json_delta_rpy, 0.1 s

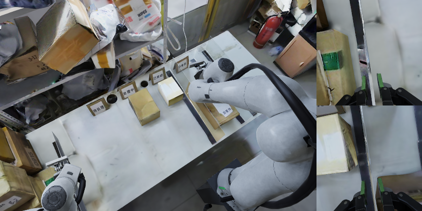R 485 -419 122, 26 5 -97, -10 -99 -8, 26. L 426 344 115, 32 10 -94, -6 -99 -13, 23. Camera 151 44 1106, 34 -23 -91, -55 -84 0

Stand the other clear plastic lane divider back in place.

{"right": {"position": {"x": 0.2, "y": -5.2, "z": 17.6}, "rotation": {"roll": -0.4, "pitch": 0.1, "yaw": 0.1}}, "left": {"rotation": {"roll": 0.0, "pitch": 0.2, "yaw": -0.3}, "grip": 0.00}}
